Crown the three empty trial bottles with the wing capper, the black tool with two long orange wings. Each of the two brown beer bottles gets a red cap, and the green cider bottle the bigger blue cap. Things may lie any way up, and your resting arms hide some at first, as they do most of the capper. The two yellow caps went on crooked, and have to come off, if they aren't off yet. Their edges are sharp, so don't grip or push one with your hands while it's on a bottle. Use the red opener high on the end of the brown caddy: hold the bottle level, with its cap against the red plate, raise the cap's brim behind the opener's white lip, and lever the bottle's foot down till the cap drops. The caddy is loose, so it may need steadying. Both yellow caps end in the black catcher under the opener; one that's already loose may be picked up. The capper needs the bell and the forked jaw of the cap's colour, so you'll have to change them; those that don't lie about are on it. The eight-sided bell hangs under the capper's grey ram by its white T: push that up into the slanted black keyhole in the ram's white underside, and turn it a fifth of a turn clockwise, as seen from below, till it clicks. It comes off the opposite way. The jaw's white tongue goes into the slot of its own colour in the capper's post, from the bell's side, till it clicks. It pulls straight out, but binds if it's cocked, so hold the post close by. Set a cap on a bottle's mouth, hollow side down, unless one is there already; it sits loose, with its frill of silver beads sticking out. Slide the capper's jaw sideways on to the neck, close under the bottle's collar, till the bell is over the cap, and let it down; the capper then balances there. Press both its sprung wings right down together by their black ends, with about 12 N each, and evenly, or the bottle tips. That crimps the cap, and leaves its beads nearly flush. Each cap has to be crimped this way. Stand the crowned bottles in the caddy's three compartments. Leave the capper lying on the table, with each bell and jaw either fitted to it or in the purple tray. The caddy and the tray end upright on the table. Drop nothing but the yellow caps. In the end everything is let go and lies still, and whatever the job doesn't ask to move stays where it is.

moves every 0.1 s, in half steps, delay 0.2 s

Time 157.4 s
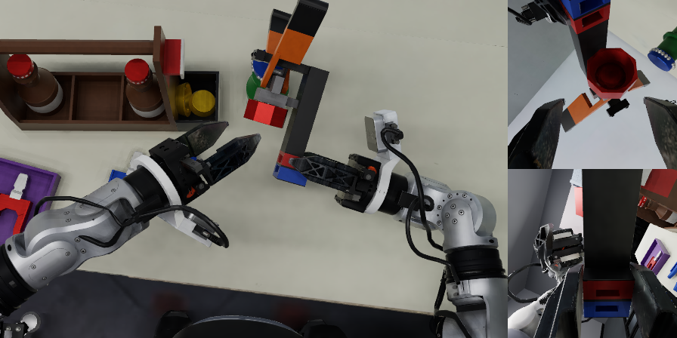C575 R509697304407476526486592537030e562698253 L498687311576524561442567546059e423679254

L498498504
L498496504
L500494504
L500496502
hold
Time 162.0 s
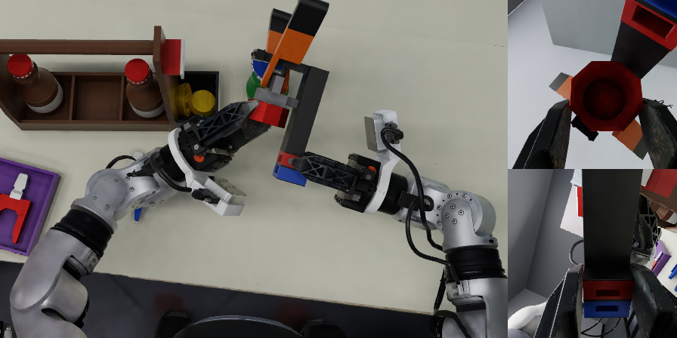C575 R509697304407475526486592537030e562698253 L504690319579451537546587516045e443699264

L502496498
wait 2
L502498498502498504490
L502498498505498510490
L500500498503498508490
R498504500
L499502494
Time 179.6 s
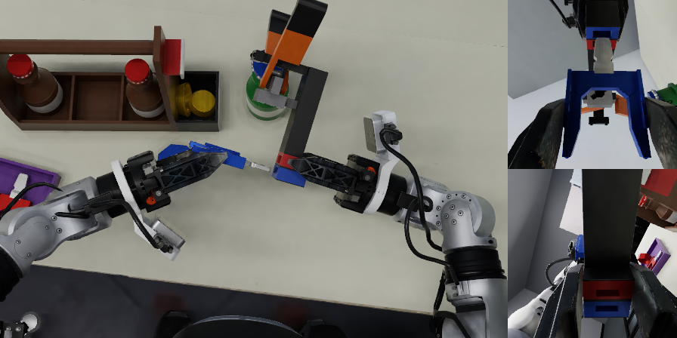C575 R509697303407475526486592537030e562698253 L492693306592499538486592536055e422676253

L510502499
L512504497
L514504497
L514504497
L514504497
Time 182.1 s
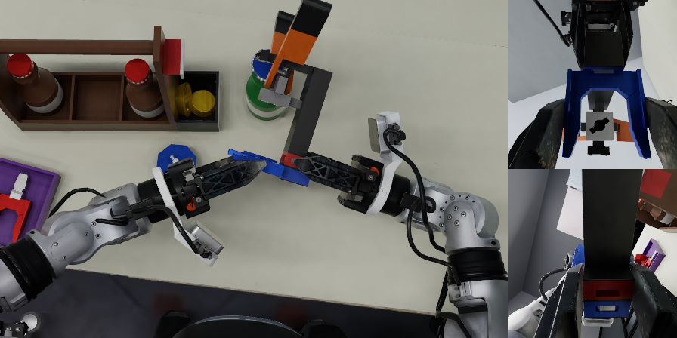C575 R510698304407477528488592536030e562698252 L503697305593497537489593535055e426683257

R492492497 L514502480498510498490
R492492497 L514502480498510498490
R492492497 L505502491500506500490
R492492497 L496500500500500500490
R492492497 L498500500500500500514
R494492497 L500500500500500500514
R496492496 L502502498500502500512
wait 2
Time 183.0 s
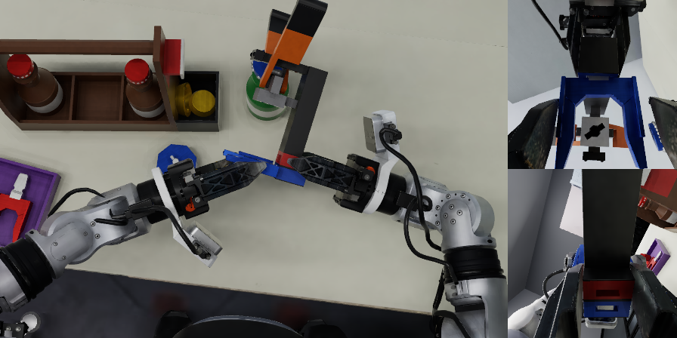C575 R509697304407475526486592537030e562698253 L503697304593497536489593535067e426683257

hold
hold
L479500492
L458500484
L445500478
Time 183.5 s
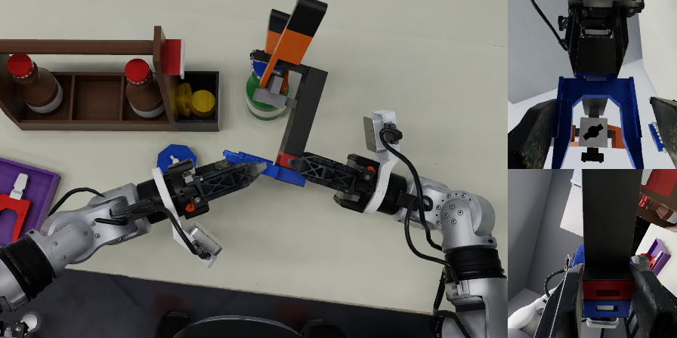C575 R509697304407475526486592537030e562698253 L503697304593497536489593535068e426683256

L445498476
L462508486482498486500
L478520498465494474500
L475536511441486460500
L463550514427480457500
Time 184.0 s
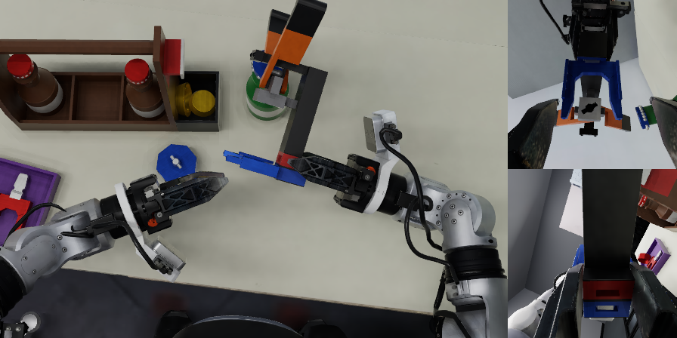C575 R509697304406476526486592537030e562698253 L493699300593496537492595530068e422679251

L455554515419478460500
L451554513416476463500
L453558511414476465500
L455560509412476467500
L455558511412476467500
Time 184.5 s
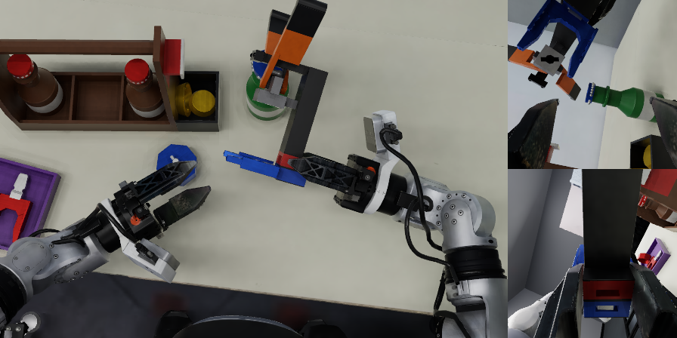C575 R509697303406476526486592537030e562698253 L484710304584495554520595478068e423683249

L455558509412476465500
L455558509414476463500
L454556507415476461500
L452556505417474459500
L450556501419472458500
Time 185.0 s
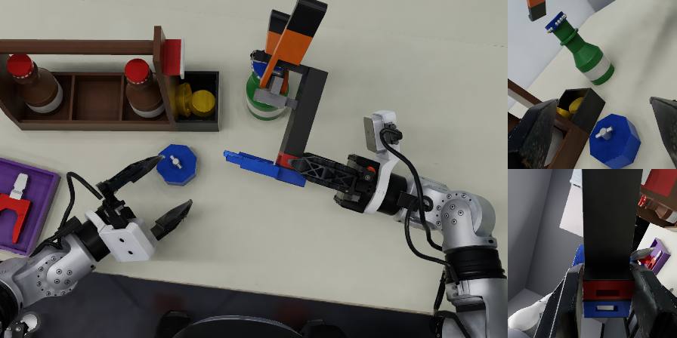C575 R509697303406476526486592537030e562698253 L475724305575515565548556432068e422684248

L454556505434474467500
L461556508445476476500
L474540505466484487500
L486524499483492496500e501508492
L494512497494498499500
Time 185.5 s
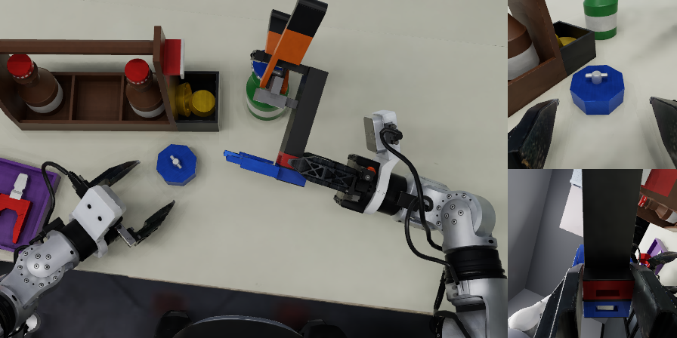C575 R509697304406476526486592537030e562698253 L467735306568529567569505428068e423686247

L494504499
L496500500
L496504496
L498504496
L498504496
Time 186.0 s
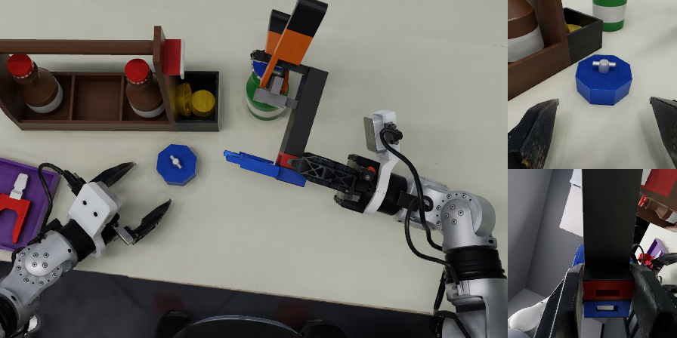C575 R509697304406476526486592537030e562698253 L466737306567531567571500429068e423688247

L498504498
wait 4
R502496500521502494490 L525510524500510500500
R506494499541504488490 L549522549500520500500
R506494497560502478490 L545522549500514500500
R506496495568502475490 L524520534
R506494495573500472490 L510510517
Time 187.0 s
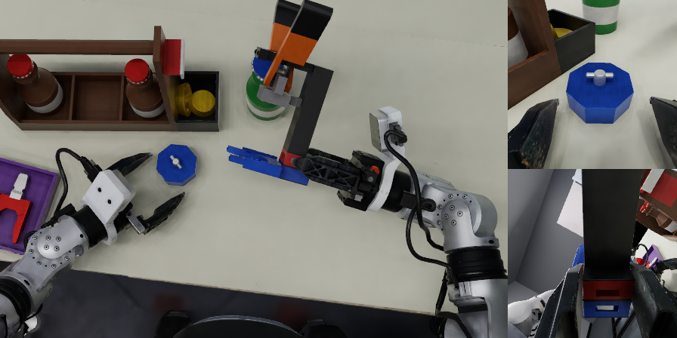C575 R510696304406475524490586550030e563698253 L472739311573530562565499424068e426691250

R506492495575498472490 L509502513
R504494496575498470490 L507498507502500500460
R506494495575498470490 L507496505502502500460
R506492497575498470490 L505494506502502500460
R506492499575498472490 L505494506502500500460
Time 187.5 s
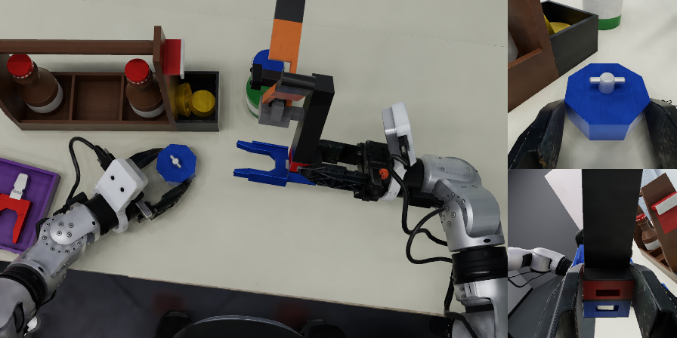C575 R512694303402483512502549587030e564696253 L474742314572532561565499424053e429694253

R506494499575500472490 L505494506502500500460
R508492501575500472490 L504494504502500498460
R510490503575500472490 L504468502504502498490
R508490503575500472490 L504444502
R511490505576502474490 L519422492519518504490
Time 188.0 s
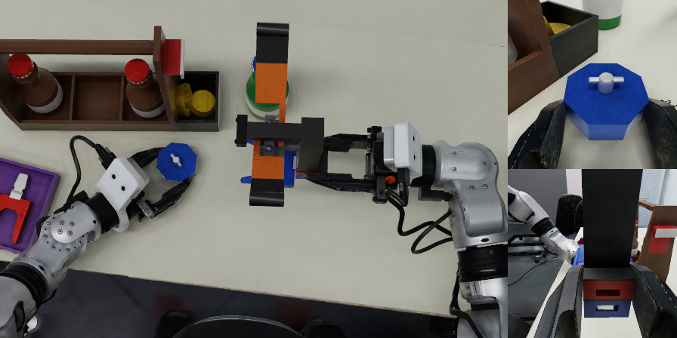C575 R514692302400499503503495600030e565694253 L474741314573532561564500423053e429693253

R511490505576502474490e512480503 L535414484531534509490
R511488505578500474490e514478502 L546416475548552517490
R509490505576498474490 L547418473556558520490
R507492505572498476490 L543424471560562520490
R511490509572500478490 L539426474562560520490
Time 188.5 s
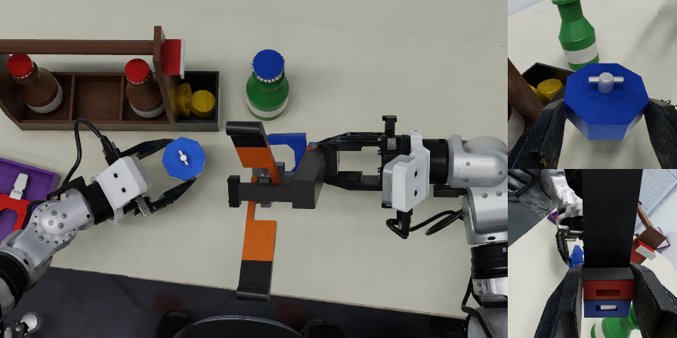C575 R516690301402517504493442581030e567691254 L479726312582528549545520413053e425685254

R511488509564500481490 L535428474564560519490
R509486509555500484490e510480503 L537428474564560519490
R505490510531502493490e510480501 L533428474566558519490e513494525
R503496508514502499490 L531430475566556519490e515494527
R499498506 L530426477566554519490
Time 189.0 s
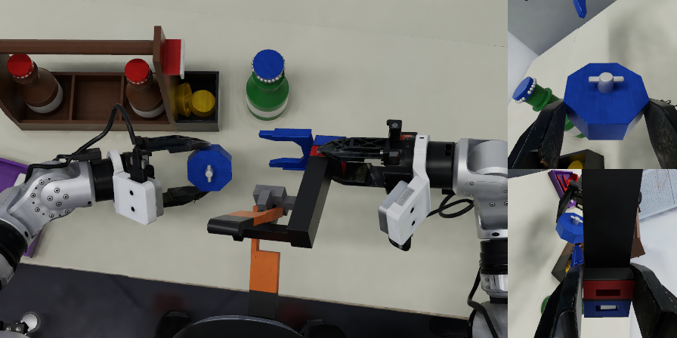C575 R518688301405530511478413545030e568689254 L489710306595526518497564423053e427681259

R501496508 L530422479566550519490
R501494508 L530432479554540514490
R501494510 L532440479543530511490
R501496508 L523458486525518505490
R500498504 L512476495512506501490
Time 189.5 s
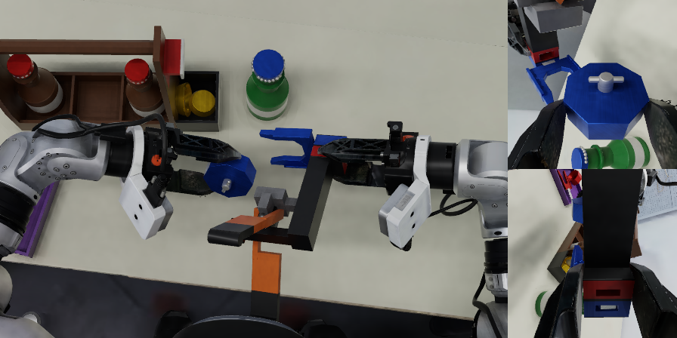C575 R518688301405529512478412542030e569688254 L496696301592539496462586466053e430678265

L504486502
L502486502
L502486504501498494490
L502486504501498494490
L502488502
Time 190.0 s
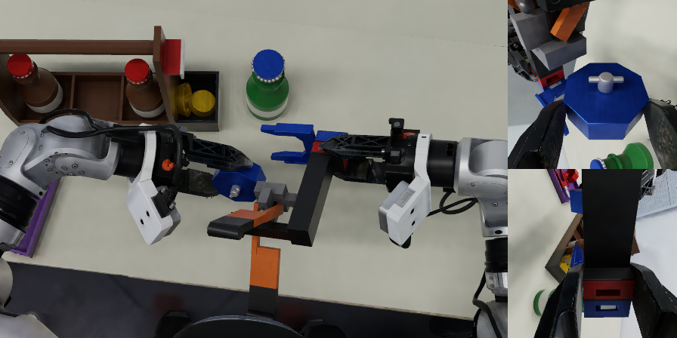C575 R518688302405529513479412542030e569687255 L498693299590542494458587475053e431676266

L500492502
L500494500
hold
hold
hold
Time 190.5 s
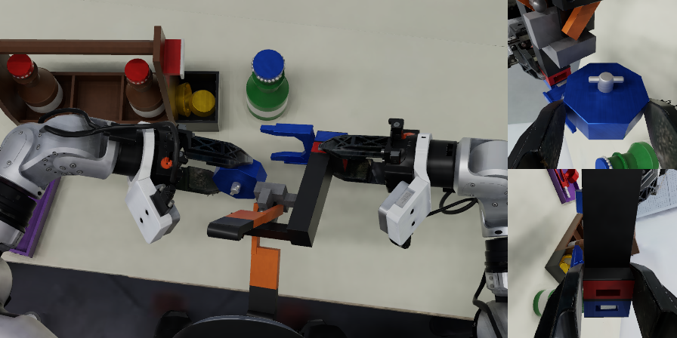C575 R518688302405529513479412542030e569687255 L498692299591540494460588475053e431676266

hold
L513500507500502496490
L526500515499502492490
L537494512
L543490506
L544488495
L543488489
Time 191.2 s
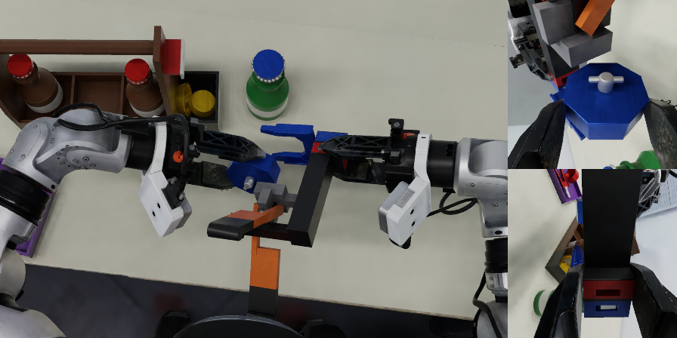C575 R518688302405529513479412542030e569687254 L503691301593536493464590475053e433677269

L525494493
L514498497
L504502500
L504502500
L504502498
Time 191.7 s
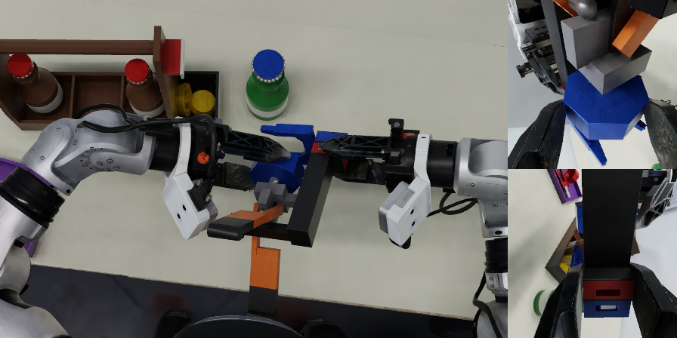C575 R518688302405529513479412542030e569687254 L508689300593536494464590475053e434677270

hold
hold
hold
hold
hold
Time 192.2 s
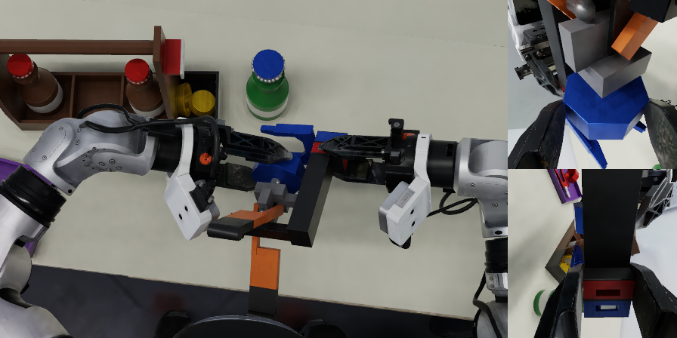C575 R518688302405529513479412542030e569687254 L509689300593537494463590475053e435677270

L500500498498504498490
L502502498495508494490
L500502498495506494490
hold
L496498496
L495498494
L495496490
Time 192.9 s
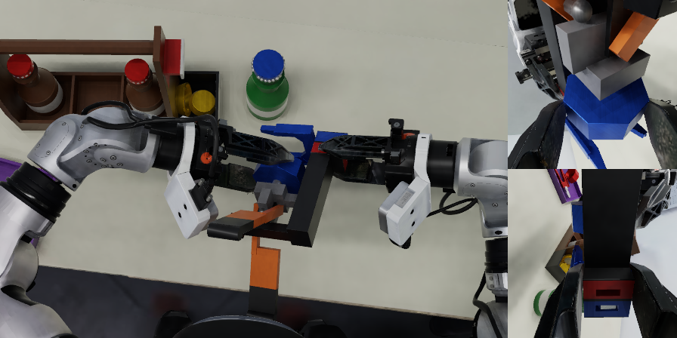C575 R518688302405529513479412542030e569687254 L509689299593535490464590476053e436677271

L497496488
L497494492
L497494492
L497492488
L496490484
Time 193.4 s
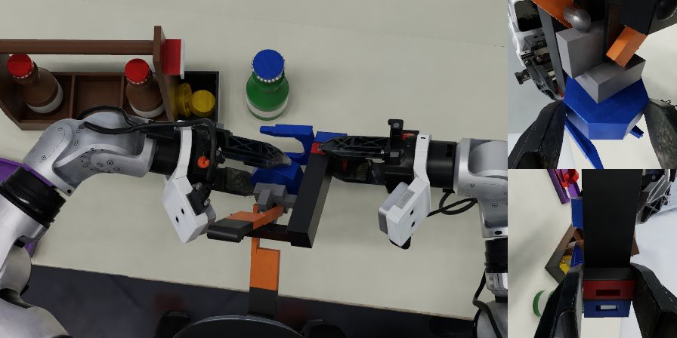C575 R518688302405529513479412542030e569687254 L509689298593535491464590475053e434677270

L496488480
R504502504 L498490482
R504504504 L497494488
L500496496
L499496494
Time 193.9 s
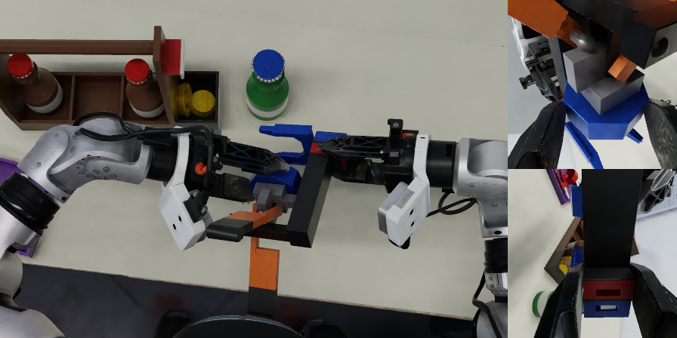C575 R518688302405528513479412542030e569687255 L508688296593535491464590475053e433676269

L497496494
L497496494
L497496494
L500496496
L500496496
L500496496496496484490
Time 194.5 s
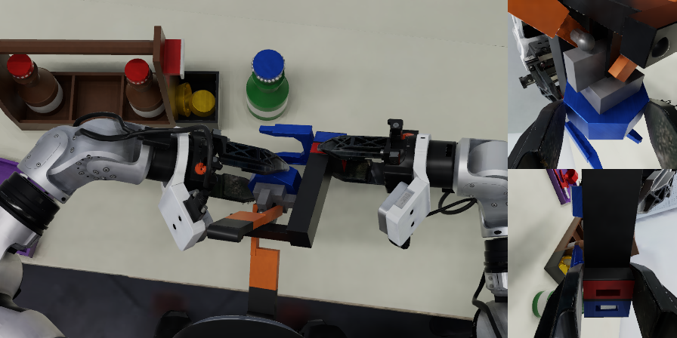C575 R518688302405528513479411542030e569688255 L508688296593535491464590474053e432677268

L500496496492490467490
L500494496491484457490
L500494496491484455490
L500492498491484455490
L500492498489484455490
L500492498489484455490
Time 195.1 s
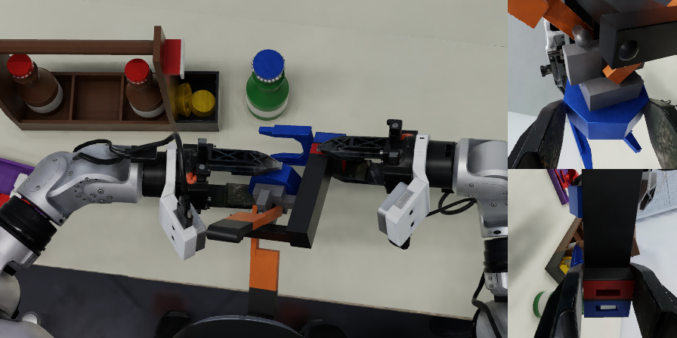C575 R518688302405529512479412542030e569688255 L508688296600509500492593463053e430683263

L500492498489482455490
L500492498491482453490
L500490496491482453490
L498492496489482455490
L498492496489482455490
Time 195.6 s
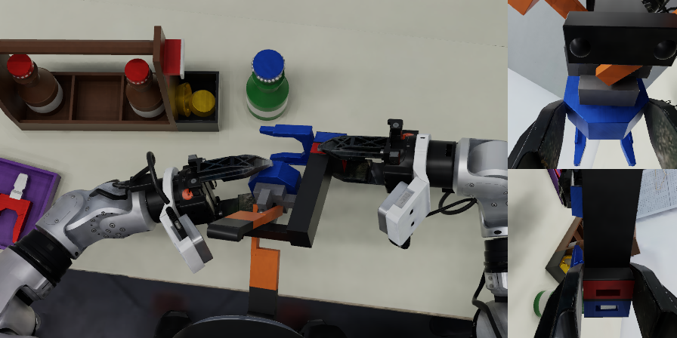C575 R518688302405529513479412542030e569688255 L508687297596475515529585455053e432694257

L498492496489482453490e536558464
L498492496489482453490e544558463
L497494494489482453490
L497492494489482453490
L497494492495490468490
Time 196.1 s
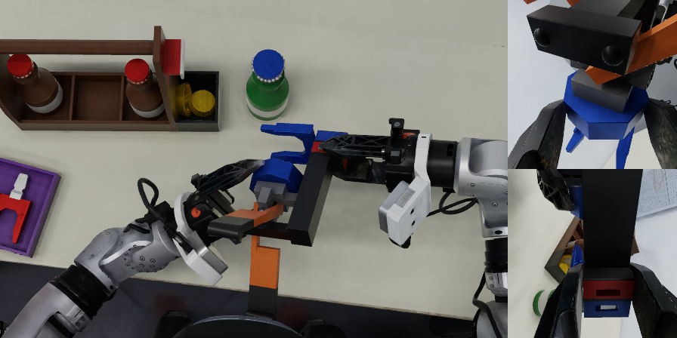C575 R518688302405528513480412542030e569687254 L508687297578447533562564454053e439706250

L497494492501496486490
L497492492501500494490
L499492494501500494490
L499492494501500494490
L497492494501500494490
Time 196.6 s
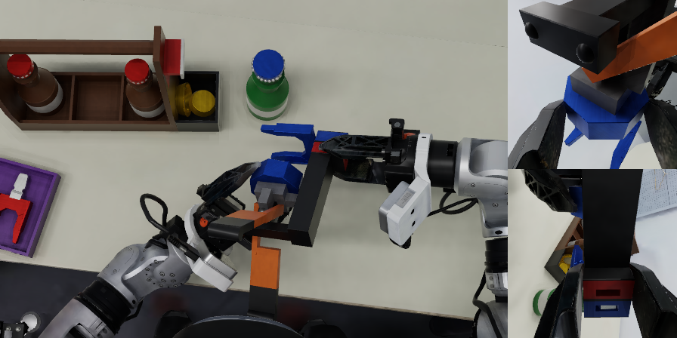C575 R518688302405528513479412542030e569687254 L507687297568438540573553457053e444711247

L499492494499500494490
L499492494499502494490
L499494494
L500494496
L500494496
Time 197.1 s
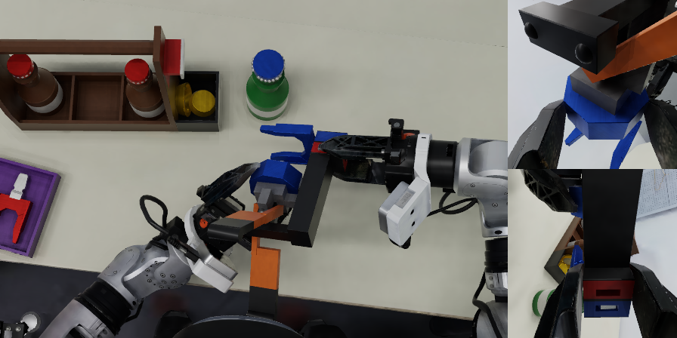C575 R518688302405528513479411541030e569687255 L507687297567438540574552457053e444711247

L498498498
L496500502502500500490
L498500502502500500514
L498500502500500500514
L498500502500500500512
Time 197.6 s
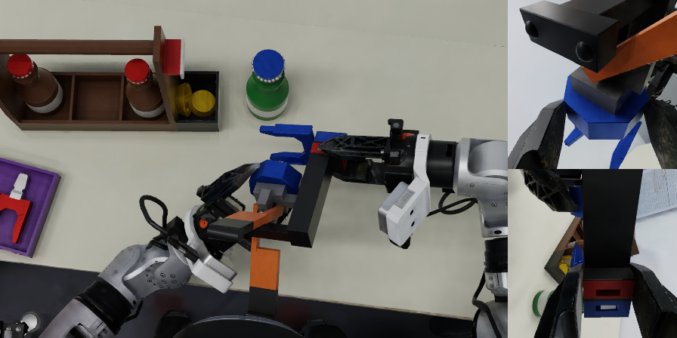C575 R518688302405528513479411542030e569688255 L507687297567437540574552457053e444711247

L506508501
L506508499501502506500
L506508501501502506500
L506508501501500506500
L491522493
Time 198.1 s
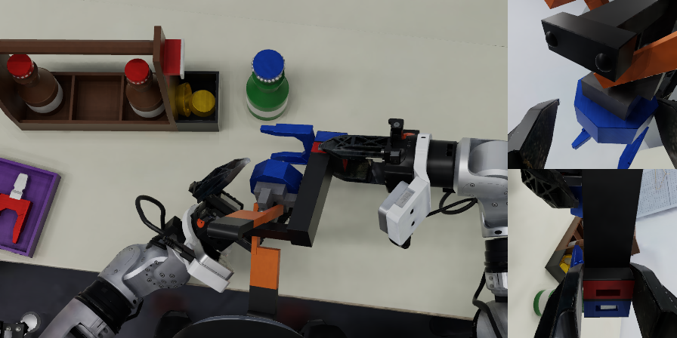C575 R518688302405529513479412542030e569687255 L506686297565435540576550457067e444711247

L474536483
L463546476
R498496500 L461548474
R498494500 L477556512475494507494
R498494500e506490499 L492562553451486509494
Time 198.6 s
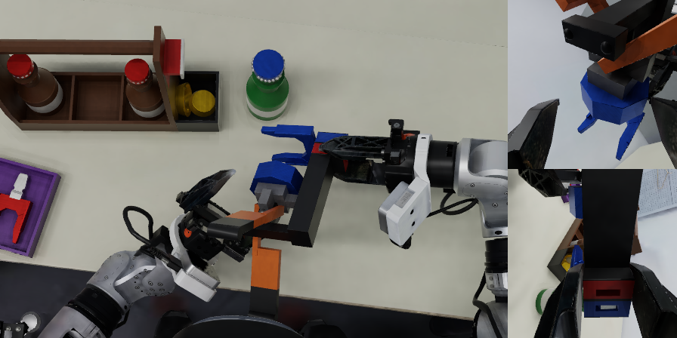C575 R518688302405530513478412543030e569687254 L501690294565435540576550458067e443711244

R498496500e506488499 L500574593420480508490
R498494500 L503586606404480504492
R498494500 L500598611395484499490
R500494500 L501602608395486497494
L502594596411490497500
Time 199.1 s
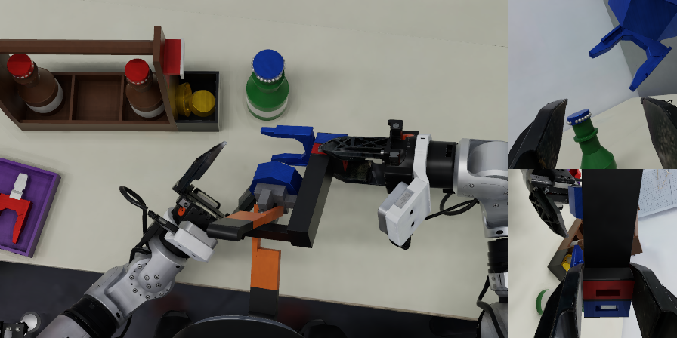C575 R518688302405529513478412543030e569686254 L498704310559462571581531449053e441710243

L505588582426492500500
L501560548456494501500e522504520
L496538519478496504500e512506503
L494516503494500505500
L498508500
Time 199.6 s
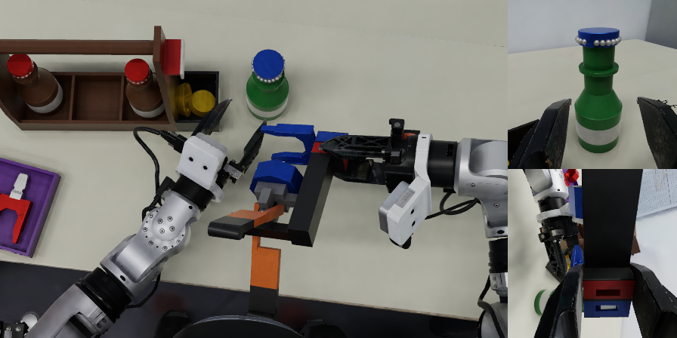C575 R518688302405529513479412542030e570686254 L498719327552503585585499448049e444709251

L500508498
L500508498
L500506498
L498504498
hold
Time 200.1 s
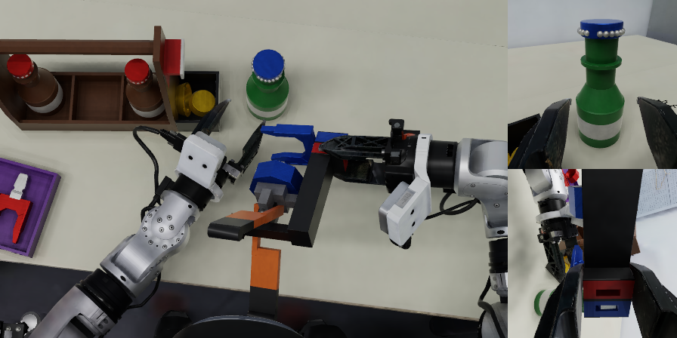C575 R518688302405529513479412542030e570686254 L498721327552504585585500448049e444710250

hold
hold
hold
L512500521
L525502542
L530506557
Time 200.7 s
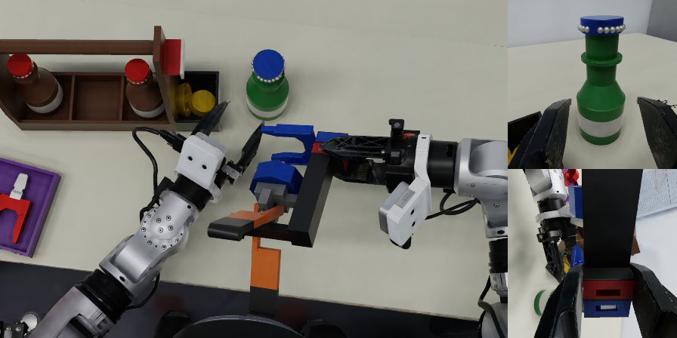C575 R518688302405529513479412542030e570686254 L498721327552505585585500448049e445710251

L528508557496498500500
L521508546
L516508535
L508504521
L507498513
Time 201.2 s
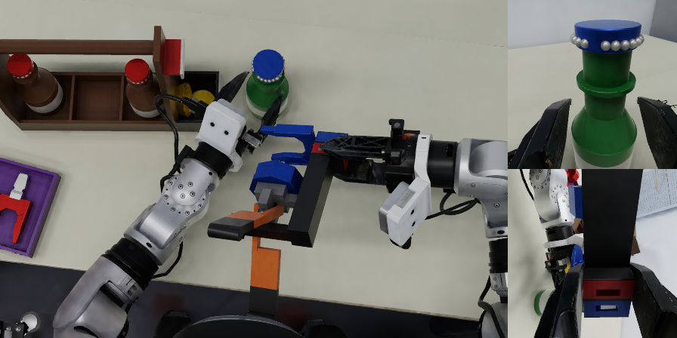C575 R518688302405529513479412542030e570686254 L504722338552506585585500448049e453709259

L505496508
L506494503
L506492503
L506490501
L506490501
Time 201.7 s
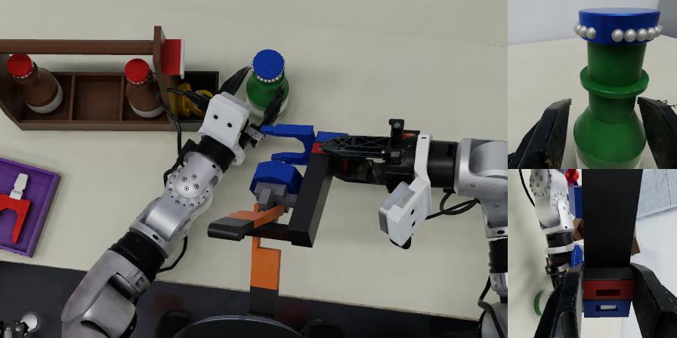C575 R518688302405529513479412542030e570686254 L504723340551507586586500449049e455708261

L504494502
L504494502
L504496500
hold
hold
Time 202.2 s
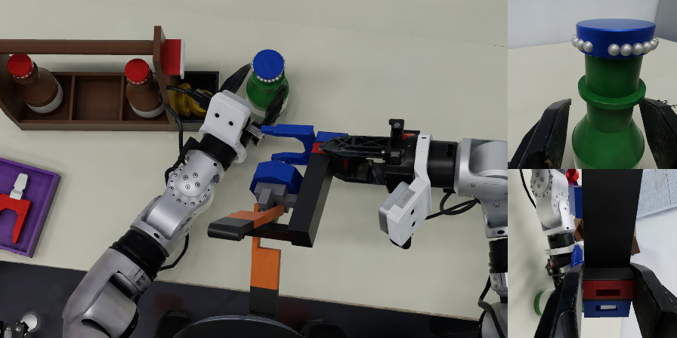C575 R518688302405529513479412542030e570686254 L505722340552506585586500448049e456708261

R514512502485512512490 L502502500500502500460
R531522505471524525490 L502502500500502500460
R547532507458536537490 L500502500500500500466
R551528511456542543490 L498502500500498500469
R553530510456544543490 L498502500500498500469
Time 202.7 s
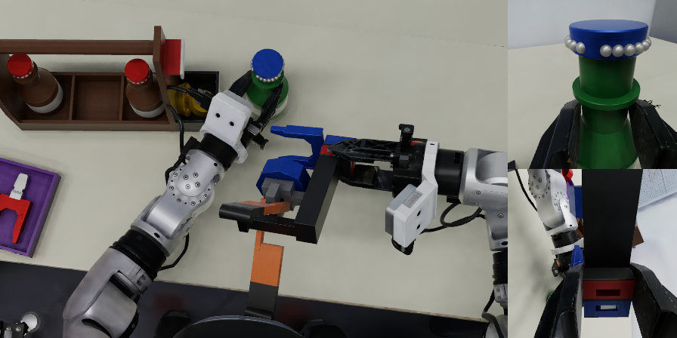C575 R522691302404523519491416554030e571688250 L506722340553506585585500447032e456708261

R553530510457544545490 L498502500500500500469
R555530510458546545490 L501476494
R557530510458546545490 L503450488500504502490
R557532508458546543490 L524446441500522502490
R555532508458546543490 L550444398504538498490
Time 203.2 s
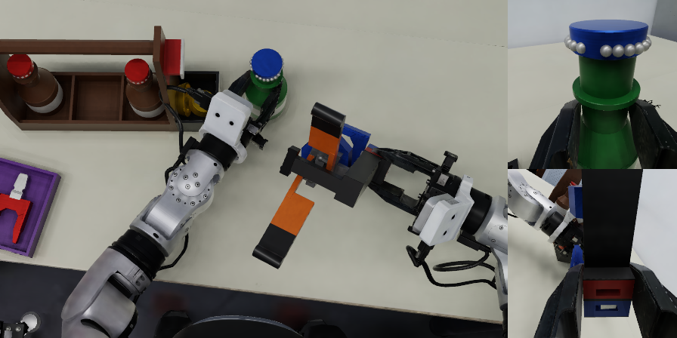C575 R534700304412503548538445574030e574693237 L505722340552508585585500448032e454708261

R555534508460546542490 L556474400506538495490
R555532506460546542490 L546498425507528493490
R547528503468540536490 L522514465509514493490
R538524500471532531490 L511518489509506493490
R520512498486518518490 L504508500508502495490
